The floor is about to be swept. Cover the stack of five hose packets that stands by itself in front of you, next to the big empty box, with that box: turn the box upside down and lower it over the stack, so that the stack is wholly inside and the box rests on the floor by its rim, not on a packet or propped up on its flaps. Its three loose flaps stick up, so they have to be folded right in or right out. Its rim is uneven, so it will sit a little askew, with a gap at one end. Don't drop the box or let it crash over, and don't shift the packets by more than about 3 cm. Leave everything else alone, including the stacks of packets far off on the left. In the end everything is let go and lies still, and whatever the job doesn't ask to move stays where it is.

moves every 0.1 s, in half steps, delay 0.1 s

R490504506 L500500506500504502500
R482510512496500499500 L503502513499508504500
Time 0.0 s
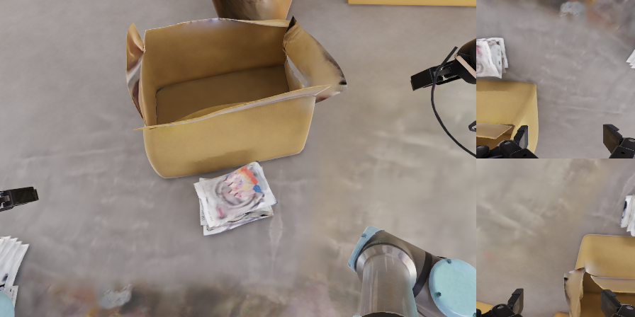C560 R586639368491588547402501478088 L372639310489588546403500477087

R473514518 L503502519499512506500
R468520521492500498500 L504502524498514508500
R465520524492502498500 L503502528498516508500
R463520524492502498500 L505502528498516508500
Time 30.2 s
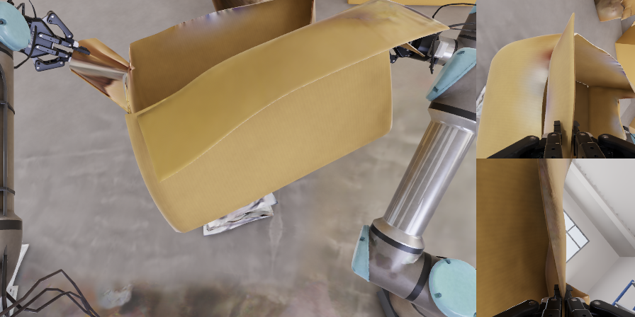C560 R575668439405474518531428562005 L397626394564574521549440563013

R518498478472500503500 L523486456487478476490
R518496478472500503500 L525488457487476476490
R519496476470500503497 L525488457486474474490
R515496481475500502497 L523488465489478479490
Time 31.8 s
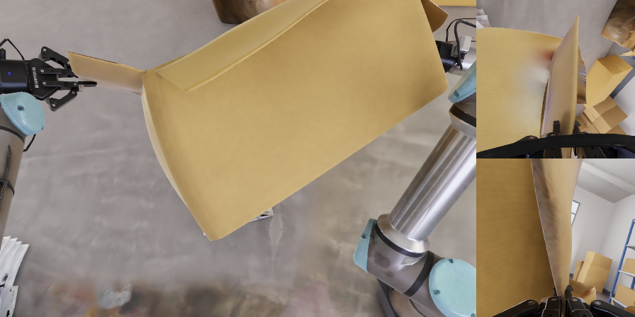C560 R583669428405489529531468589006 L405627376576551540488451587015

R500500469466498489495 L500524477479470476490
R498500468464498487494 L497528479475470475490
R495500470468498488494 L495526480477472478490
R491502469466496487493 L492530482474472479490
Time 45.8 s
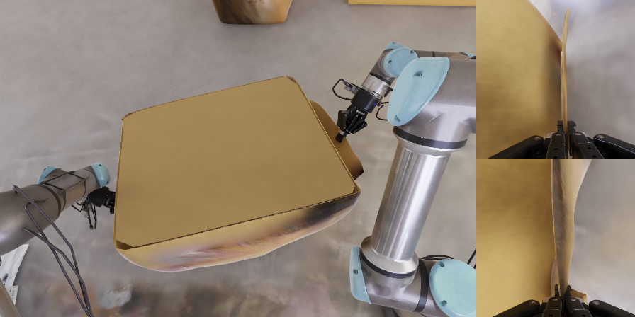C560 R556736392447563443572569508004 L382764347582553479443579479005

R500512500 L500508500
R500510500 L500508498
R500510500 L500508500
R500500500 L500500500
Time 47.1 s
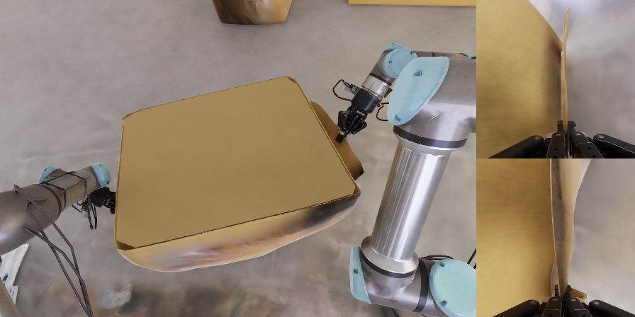C560 R557736392447563443572569508011 L382765347582553478443579479010

R500502500500500500514 L500502500500500500516
hold
hold
hold
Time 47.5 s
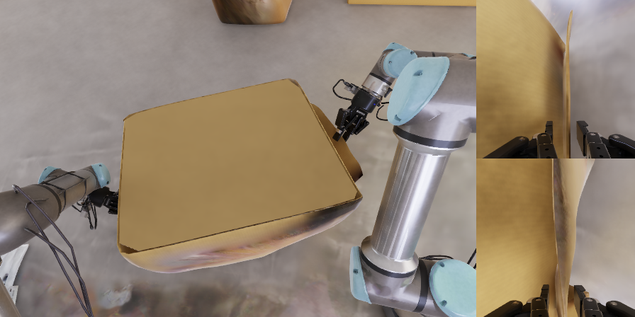C560 R557736392447563443572569509032 L382764347582553478443579479031

hold
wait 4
R522472526 L463476509
R546444553 L427452519
R562408572502500500523 L401420524500500500523
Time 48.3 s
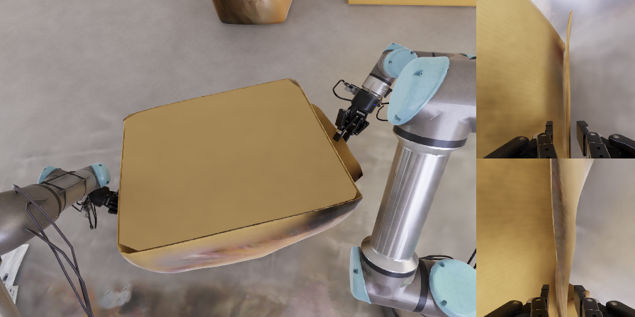C560 R557736392447562443572569508032 L381764348582553478443579479031

R571382580502500500523 L390394528500500500523
R566360572502500500540 L399370524500500500540
R558346562502500500540 L410352522502500500540
R541376543502500500533 L436380515502500500535
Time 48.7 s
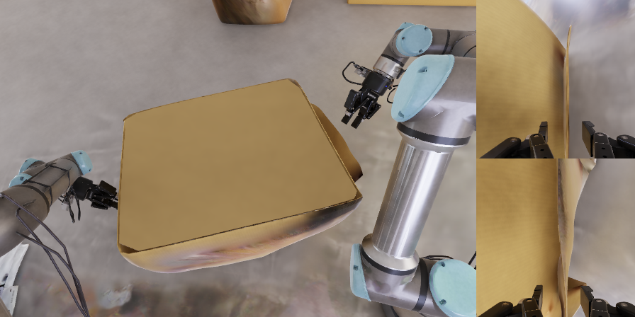C560 R565724401447562443572569508051 L369753351582553478443579479049

R526410527502500500525 L459414508502500500525
R514446516502500499511 L476448504500500500512
R506470508502500499507 L487470501500500500508
R503484505 L494486500
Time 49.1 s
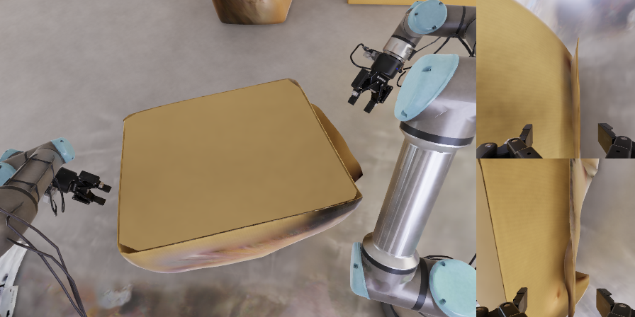C560 R569712405447562443572569508080 L363742352582553478443579479079

R501490504
R501494504 L502504500
R501496502 L504508501
L504510501
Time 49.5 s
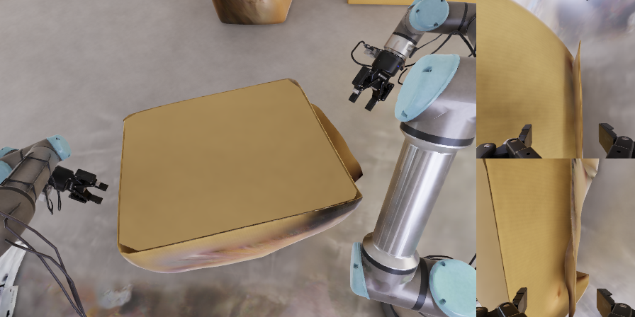C560 R569710405447563443573568508081 L362739352582553478443579479079

L504508499
L504508499
L504506499
L502504499
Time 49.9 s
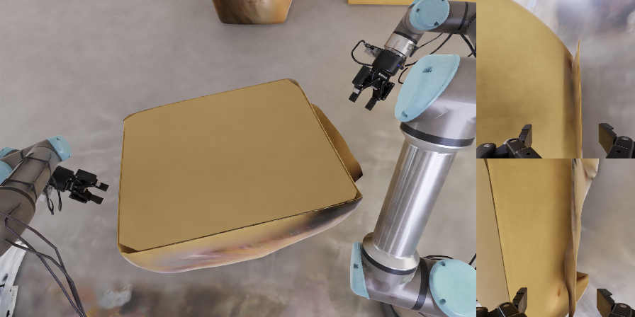C560 R569710405447563443573568508081 L362740352582554479443579479079

hold
hold
hold
hold
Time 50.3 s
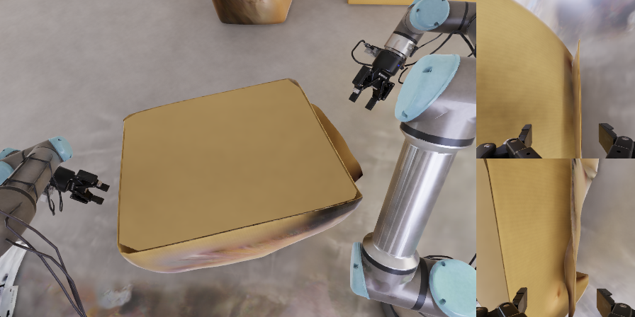C560 R569710405447563443573568509081 L362741352582553478443579479079

hold
hold
hold
hold
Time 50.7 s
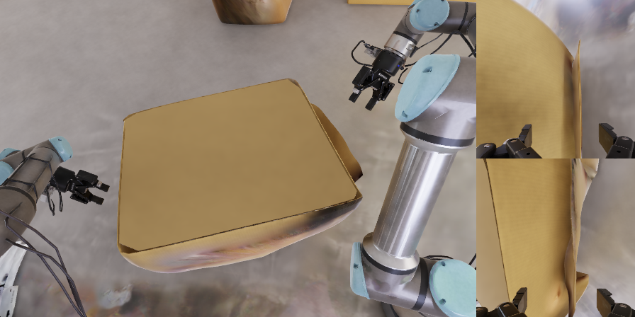C560 R569710405447563443573568508081 L362740352582553478443579479079

hold
hold
hold
hold
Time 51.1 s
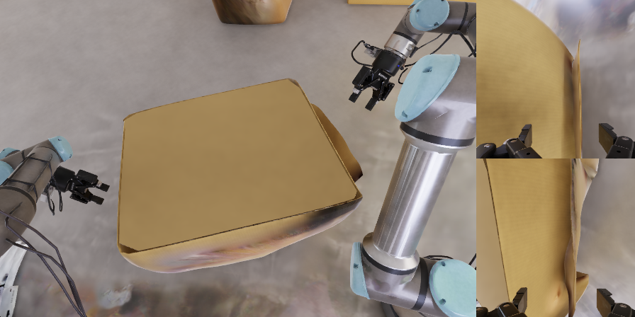C560 R569710405447563443573568508081 L362740352582553478443579479079

hold
hold
hold
hold
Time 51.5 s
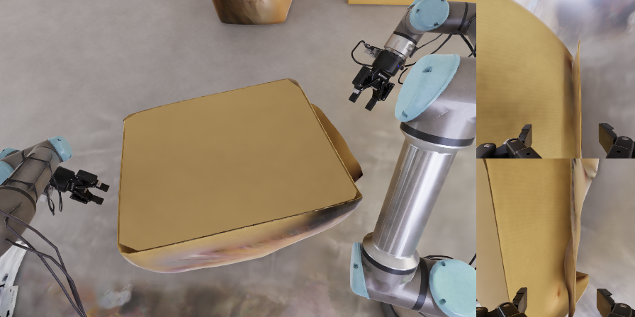C560 R569710405447563443573568508081 L362740352582553478443579479079

done
